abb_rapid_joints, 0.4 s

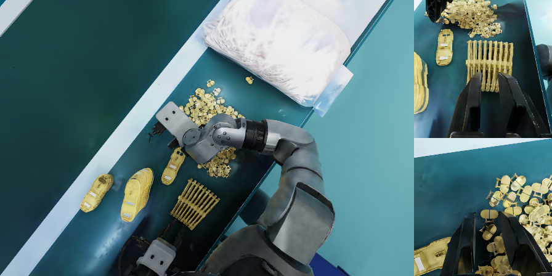R joints -25 -36 18 -16 96 51 -66, 256 -156 18, 46 -5 -89, -13 -99 -1, 24. L joints 12 29 -12 -47 11 28 -69, 118 17 72, 7 -85 -52, -100 -9 1, 17. Camera 136 -108 759, 8 -10 -99, -78 -63 0
T_ROB_R: MoveAbsJ [-25.4,-36.2,18.2,-16.1,96.4,50.7,-66.5], vmax, fine, tool0;
T_ROB_R: g_MoveTo 24.1;
T_ROB_L: MoveAbsJ [11.9,28.5,-12.1,-46.6,11.1,27.7,-69.3], vmax, fine, tool0;
T_ROB_L: g_MoveTo 16.7;

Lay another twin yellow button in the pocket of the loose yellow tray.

T_ROB_R: MoveAbsJ [-25.0,-35.0,18.7,-14.3,94.1,48.9,-65.6], vmax, fine, tool0;
T_ROB_R: g_MoveTo 22.3;
T_ROB_L: g_MoveTo 17.2;
